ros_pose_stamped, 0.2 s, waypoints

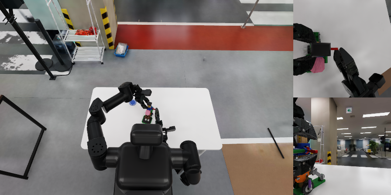R 486 -85 144, 99 14 0, 0 0 -100, 39. L 512 -15 152, -13 -47 -87, -95 30 -2, 28. Camera -189 -4 1384, 54 0 -84, 1 -100 1
right_pose: {position: {x: 0.4857, y: -0.0848, z: 0.1443}, orientation: {x: -0.534, y: 0.463, z: -0.466, w: 0.533}}
right_gripper: {position: 0.0387}
left_pose: {position: {x: 0.5122, y: -0.0151, z: 0.1517}, orientation: {x: 0.569, y: -0.782, z: 0.157, w: 0.199}}
left_gripper: {position: 0.0279}

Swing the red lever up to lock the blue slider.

right_pose: {position: {x: 0.4837, y: -0.0809, z: 0.1603}, orientation: {x: -0.532, y: 0.464, z: -0.466, w: 0.533}}
right_gripper: {position: 0.0392}
left_pose: {position: {x: 0.5119, y: -0.0145, z: 0.1522}, orientation: {x: 0.573, y: -0.779, z: 0.156, w: 0.202}}
left_gripper: {position: 0.0000}
